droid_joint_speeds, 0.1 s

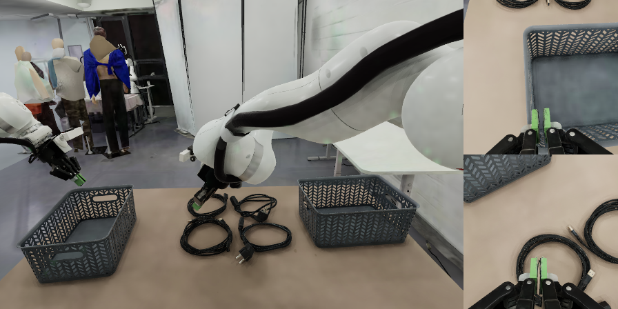R joints 30 9 9 -118 39 153 -56, 519 45 140, 19 54 -82, 91 -40 -5, 0. L joints -3 23 26 -88 -42 94 113, 638 464 169, 1 -56 -83, -99 -12 7, 6. Camera -151 -78 554, 93 2 -36, 1 -100 -3

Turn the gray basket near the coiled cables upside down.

[-0.11, 0.24, 0.17, 0.27, 0.49, -0.10, -0.63, 1.00, 0.31, -0.02, 0.02, -0.20, -0.29, -0.18, 0.44, 1.00]
